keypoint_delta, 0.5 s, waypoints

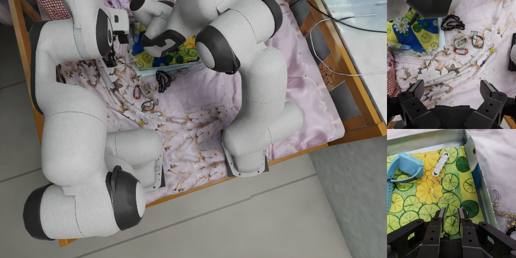R -73 1141 551, 35 94 -2, -11 2 -99, 19. L -270 875 402, -2 100 -1, 12 -1 -99, 85. Camera 1214, 0 99 16, 100 0 0

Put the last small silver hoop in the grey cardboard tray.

R526424430489502509506500518
